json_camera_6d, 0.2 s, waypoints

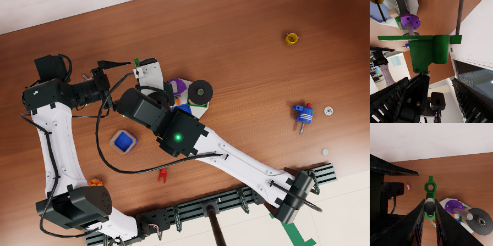R -105 -109 660, -34 -62 71, 94 -30 19, 18. L -143 -113 658, 90 -32 29, -24 -93 -28, 84. Camera 888, 0 -4 -100
{"right": {"position": [-0.105, -0.109, 0.660], "rotation": [-0.091, -0.728, -0.680, 0.936, -0.296, 0.190], "gripper": 0.018}, "left": {"position": [-0.143, -0.113, 0.658], "rotation": [-0.362, -0.180, 0.915, -0.238, -0.931, -0.277], "gripper": 0.084}}

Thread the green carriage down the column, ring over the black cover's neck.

{"right": {"position": [-0.095, -0.104, 0.631], "rotation": [-0.114, -0.714, -0.691, 0.922, -0.335, 0.195], "gripper": 0.005}, "left": {"position": [-0.158, -0.114, 0.686], "rotation": [-0.355, -0.154, 0.922, -0.240, -0.938, -0.249], "gripper": 0.084}}
